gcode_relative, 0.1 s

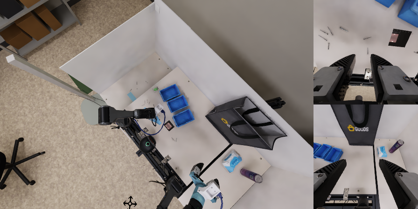R 206 -283 465, 76 0 -65, 2 -100 2, 93. L 182 168 216, 4 -2 -100, 10 -99 2, 41. Camera 130 71 1247, 13 15 -98, 77 -64 1

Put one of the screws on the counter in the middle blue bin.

T2 G91 G1 X-0.8 Y-1.2 Z-3.0 A0.2 B0.3 C0.0 S40.1
